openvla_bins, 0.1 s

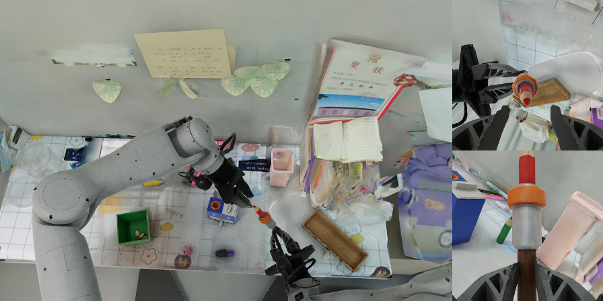R 142 226 1127, -29 -73 62, 79 -54 -27, 15. L 62 136 1067, 60 63 50, 6 -65 76, 42. Camera 1227, -1 -41 -91

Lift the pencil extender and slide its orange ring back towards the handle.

128 128 128 128 128 128 0 130 130 130 127 129 128 150
